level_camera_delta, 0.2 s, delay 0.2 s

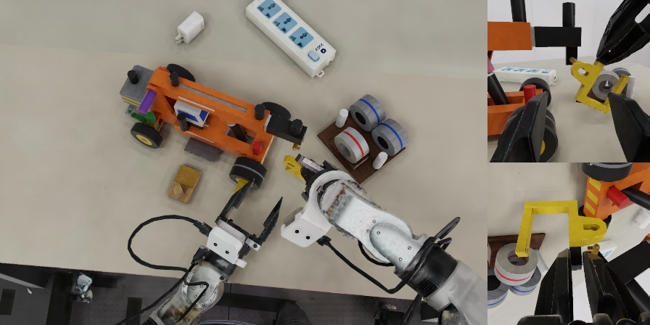R 100 824 271, -22 76 61, -81 -49 32, 9. L 32 852 234, 54 -17 82, 83 1 -55, 48. Camera 935, 0 95 32, 100 0 0

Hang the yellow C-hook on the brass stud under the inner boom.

R500495504502500501491 L500500500500500500501
